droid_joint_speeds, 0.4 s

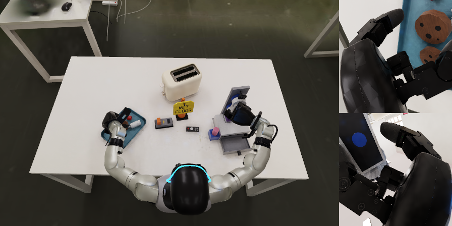R joints -54 -70 28 44 -103 -54 -68, 378 -270 196, 79 -6 -61, 10 99 4, 55, tips 2 50 133, 0 116 129, -40 45 61. L joints -40 59 -35 25 -28 51 7, 385 311 79, 36 -46 -82, -72 -69 7, 75, tips -8 -40 132, -10 -129 135, -41 -42 56. Camera -120 48 1046, 50 1 -87, 1 -100 0

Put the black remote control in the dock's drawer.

[0.40, -0.50, 0.04, -0.59, 0.80, 0.10, 0.36, 0.32, -0.001, -0.003, 0.000, -0.001, 0.003, 0.000, 0.000, 0.000, 0.000, 0.00, 0.00, 0.00, 0.00, 0.00, 0.00, 0.00, 0.15, 0.000, 0.000, 0.000, 0.000, 0.000, 0.000, 0.000, 0.000, 0.000]
